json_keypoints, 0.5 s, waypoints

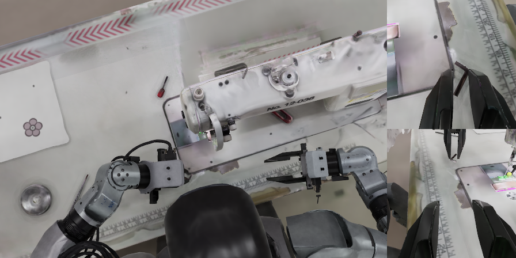R 117 -145 70, 18 95 -26, 98 -18 0, 30. L 153 32 37, -18 -72 -67, -97 23 2, 14. Camera 111 23 901, 16 -4 -99, -27 -96 0
{"right": {"points": [96.0, -258.4, 101.3, 92.7, -140.0, 69.9, 141.7, -149.2, 69.7]}, "left": {"points": [174.5, 118.9, 116.6, 136.3, 35.9, 37.1, 168.9, 28.3, 36.3]}}

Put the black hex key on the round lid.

{"right": {"points": [96.1, -258.6, 101.1, 92.8, -140.2, 69.6, 141.9, -149.4, 69.5]}, "left": {"points": [152.3, 139.2, 138.0, 135.4, 49.4, 59.5, 155.4, 48.2, 59.2]}}
